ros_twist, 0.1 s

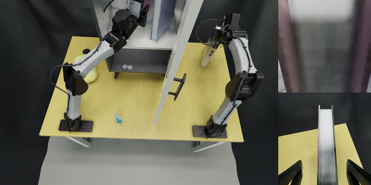R 509 -428 265, 68 -16 -71, -22 -98 0, 65. L 488 19 465, 87 -47 13, -48 -88 0, 31. Camera -232 18 997, 43 1 -90, 4 -100 1

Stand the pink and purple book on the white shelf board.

right_twist: {linear: {x: 0.000, y: 0.000, z: 0.000}, angular: {x: 0.00, y: 0.00, z: 0.00}}
right_gripper: {position: 0.066}
left_twist: {linear: {x: 0.000, y: 0.000, z: -0.004}, angular: {x: 0.00, y: 0.00, z: 0.00}}
left_gripper: {position: 0.000}
